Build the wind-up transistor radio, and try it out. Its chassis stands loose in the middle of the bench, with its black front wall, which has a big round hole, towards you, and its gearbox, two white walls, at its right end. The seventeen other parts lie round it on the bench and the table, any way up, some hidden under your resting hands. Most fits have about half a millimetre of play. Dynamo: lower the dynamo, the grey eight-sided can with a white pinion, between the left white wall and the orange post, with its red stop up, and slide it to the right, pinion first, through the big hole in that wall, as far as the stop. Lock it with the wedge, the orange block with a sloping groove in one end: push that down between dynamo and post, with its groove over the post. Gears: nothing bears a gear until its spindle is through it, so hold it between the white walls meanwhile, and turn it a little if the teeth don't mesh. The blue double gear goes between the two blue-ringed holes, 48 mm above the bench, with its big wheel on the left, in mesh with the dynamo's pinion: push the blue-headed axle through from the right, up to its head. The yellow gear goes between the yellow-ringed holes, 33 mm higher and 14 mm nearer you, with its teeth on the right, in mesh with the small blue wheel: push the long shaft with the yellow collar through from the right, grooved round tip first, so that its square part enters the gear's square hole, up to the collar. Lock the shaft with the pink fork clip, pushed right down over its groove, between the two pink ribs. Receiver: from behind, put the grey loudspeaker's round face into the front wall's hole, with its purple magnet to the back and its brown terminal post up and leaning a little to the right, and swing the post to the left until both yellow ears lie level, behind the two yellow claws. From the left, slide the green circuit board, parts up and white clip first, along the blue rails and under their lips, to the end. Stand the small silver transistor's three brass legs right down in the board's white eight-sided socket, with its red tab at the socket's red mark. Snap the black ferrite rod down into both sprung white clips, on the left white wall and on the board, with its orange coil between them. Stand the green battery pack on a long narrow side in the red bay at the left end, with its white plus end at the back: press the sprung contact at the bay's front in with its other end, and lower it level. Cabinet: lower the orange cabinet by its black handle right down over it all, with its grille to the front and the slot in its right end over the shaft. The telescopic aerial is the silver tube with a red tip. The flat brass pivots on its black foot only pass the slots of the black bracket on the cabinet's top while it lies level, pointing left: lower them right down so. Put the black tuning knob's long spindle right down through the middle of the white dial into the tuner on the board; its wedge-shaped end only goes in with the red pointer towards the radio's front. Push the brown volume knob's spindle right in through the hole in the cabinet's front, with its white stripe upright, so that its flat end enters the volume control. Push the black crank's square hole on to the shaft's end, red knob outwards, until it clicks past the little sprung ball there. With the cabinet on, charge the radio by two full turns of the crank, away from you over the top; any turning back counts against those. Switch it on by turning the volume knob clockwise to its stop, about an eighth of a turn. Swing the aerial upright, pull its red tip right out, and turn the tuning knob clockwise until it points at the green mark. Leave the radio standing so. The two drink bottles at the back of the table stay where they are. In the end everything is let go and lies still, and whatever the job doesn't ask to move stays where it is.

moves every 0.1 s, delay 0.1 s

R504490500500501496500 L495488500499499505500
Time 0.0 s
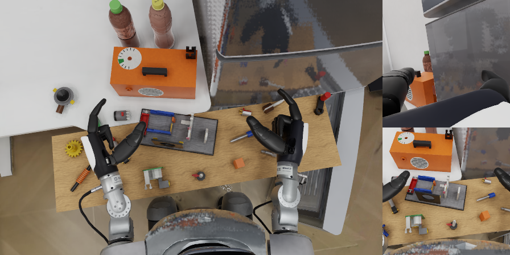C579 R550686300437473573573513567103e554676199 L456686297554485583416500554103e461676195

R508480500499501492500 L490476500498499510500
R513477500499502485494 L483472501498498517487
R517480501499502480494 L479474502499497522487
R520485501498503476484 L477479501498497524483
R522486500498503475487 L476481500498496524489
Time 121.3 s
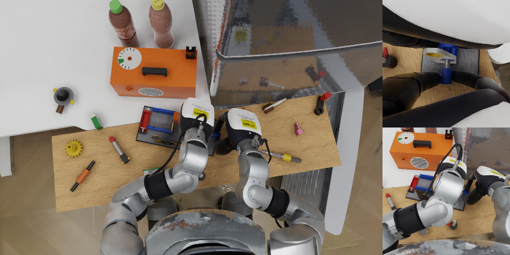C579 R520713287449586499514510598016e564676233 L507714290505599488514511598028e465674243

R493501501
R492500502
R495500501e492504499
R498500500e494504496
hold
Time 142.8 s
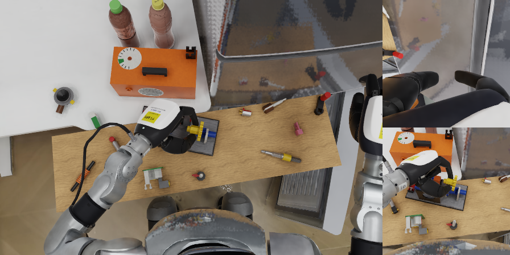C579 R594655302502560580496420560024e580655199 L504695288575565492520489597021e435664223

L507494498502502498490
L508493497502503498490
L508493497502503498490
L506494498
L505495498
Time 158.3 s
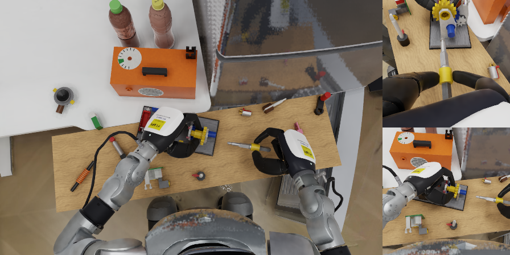C579 R544705278427565521526497597018e576657194 L506706287576565494518488598021e438668221

R483489510506501499490
R487491509506500500490
R489493509506500500490
R489494509506499500490
R490495509506500499490
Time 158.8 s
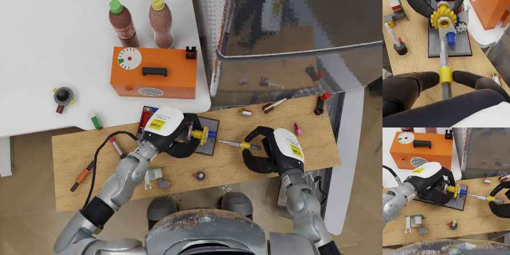C579 R539706279427565522527497596018e575660196 L506706287576565494518488598021e438668221

R491494509506499499490
R491494509506499499490
R491493509506499500490
R493491508506500500490
R496490508506500500490
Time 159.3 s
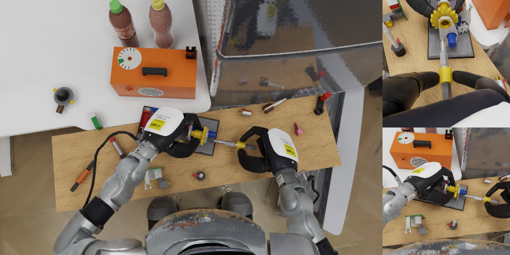C579 R536708279427565522527498596018e574662197 L506706287576565494518488598021e438668221

R497488508507500500490
R497487509507499500490
R496487508507499500490
R496487508506499500490
R497489507505499499490
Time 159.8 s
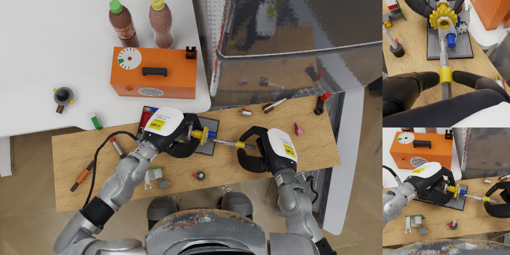C579 R536707280427565524527495596018e574663197 L506706287576565494518488598021e438668221

R497492505504499500490
R499496503
R499498501
hold
hold
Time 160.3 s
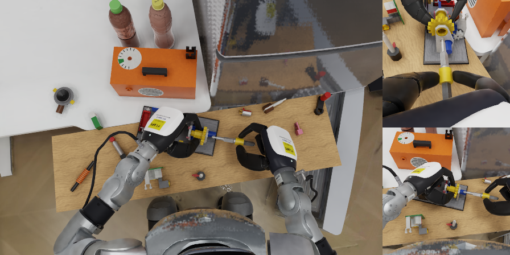C579 R535705281427563526526491596018e575662198 L506706287576565494518488598021e438668221

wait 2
Re511492506
Re521484513
R498502498e527478520
R496501498e525477523
Re524474527
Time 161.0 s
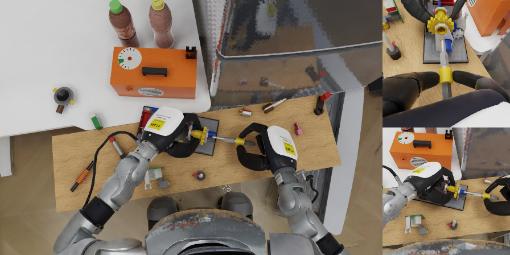C579 R535705281427563526526491596018e580657203 L506706287576565494518488598021e438668221

R502501499e523472530
R504502499e520470533
R506502499e517469535
R508504498498502498490e514469537
R511505498498503497490e510469539
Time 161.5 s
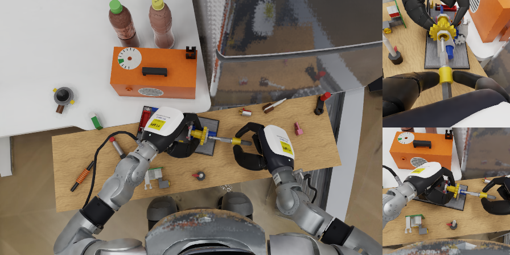C579 R533704281425562524524491597018e587648214 L506706287576565494518488598021e438668221

R512506498498504497490e506474533
R515507497498504497490
R515505498498504497490
R513498505501503496490
R509495508503502497490
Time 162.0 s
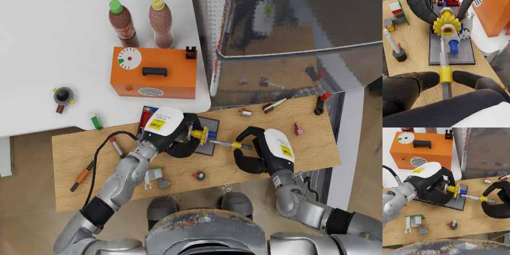C579 R535707279427564524526494596018e589643222 L506706287576565494518488598021e438668221

R505495506503501498490
R502496505
R501497504
R500499502
hold
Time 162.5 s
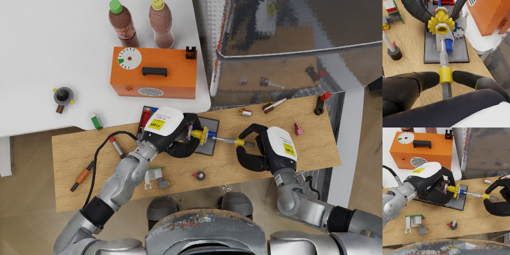C579 R536706281428564526527492596018e589642224 L506706287576565494518488598021e438668221

hold
R498499501503500499490
R495498501507501498490
R491497501509502498490
R492497500507501498490
